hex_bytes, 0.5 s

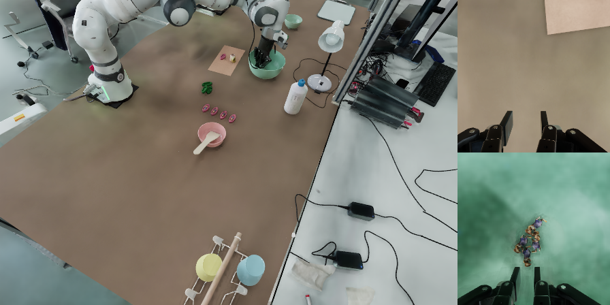R 214 839 1156, -17 98 -10, 49 -1 -87, 21. L 245 750 1470, 0 100 0, -90 0 44, 37. Camera 883, 5 82 57, 100 -6 0

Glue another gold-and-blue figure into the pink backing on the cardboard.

80080085B800800800C3180080080080080080094C
